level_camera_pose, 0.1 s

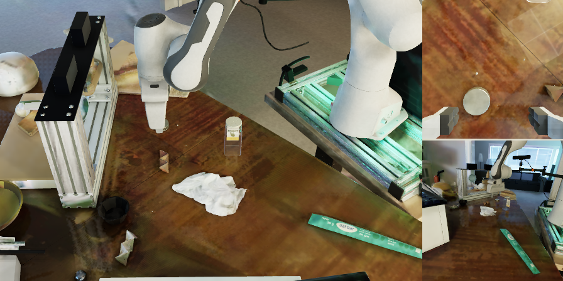R -135 798 978, 0 100 -1, 4 -1 -100, 78. Camera 855, 0 67 74, 100 0 0
R466699495500600499504499400078

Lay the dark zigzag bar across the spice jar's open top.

R467699487500600500503500400078
